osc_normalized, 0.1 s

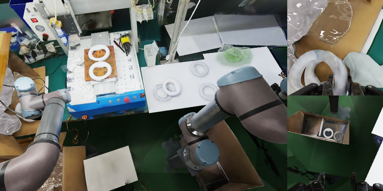R 29 -835 175, 0 -1 -100, 100 1 0, 52. L 774 388 98, 27 32 -91, 13 -95 -29, 28. Camera 93 -1 1033, 36 -22 -91, -51 -86 0

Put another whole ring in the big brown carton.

[0.000, 0.000, 0.000, 0.000, 0.000, 0.000, -0.19, 0.000, 0.000, 0.000, 0.000, 0.000, 0.000, 1.00]
